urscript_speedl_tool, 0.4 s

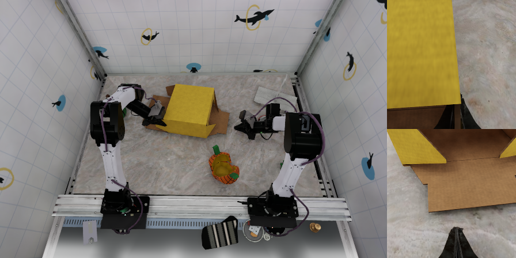R 183 906 526, -83 49 27, 33 3 94, 0. L -169 867 531, 73 64 -23, -27 -3 -96, 3. Camera 946, -3 87 50, 100 3 0

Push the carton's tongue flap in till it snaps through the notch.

speedl(in_tool([-0.032, 0.002, 0.025, -0.02, 0.00, -0.01]), a=5) # right
rq_move(255) # right
speedl(in_tool([-0.001, 0.000, 0.000, 0.00, 0.00, 0.00]), a=5) # left
rq_move(255) # left
